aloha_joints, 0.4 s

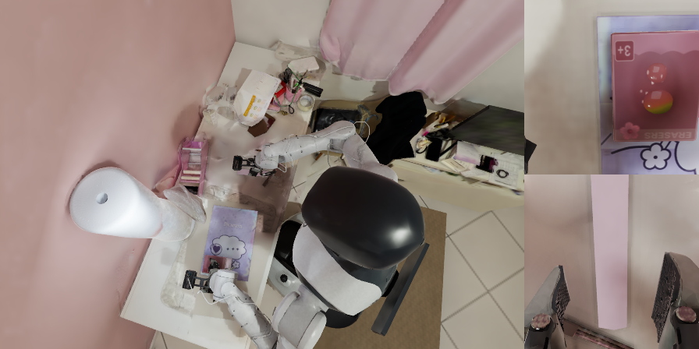R joints -25 -49 11 -92 -25 21 59, 483 -137 69, 36 18 -92, 53 -85 3, 61. L joints 103 -60 -95 -126 68 40 -79, 324 383 95, 40 22 -89, 47 -88 0, 119. Camera 202 148 1249, 17 -24 -96, -80 -60 0
[1.801, -1.055, -1.664, -2.201, 1.187, 0.704, -1.371, 0.99, -0.428, -0.862, 0.195, -1.606, -0.443, 0.359, 1.023, 0.50]

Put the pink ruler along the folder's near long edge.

[1.920, -1.033, -1.892, -2.269, 1.082, 0.598, -1.331, 0.99, -0.428, -0.862, 0.195, -1.606, -0.443, 0.359, 1.023, 0.50]
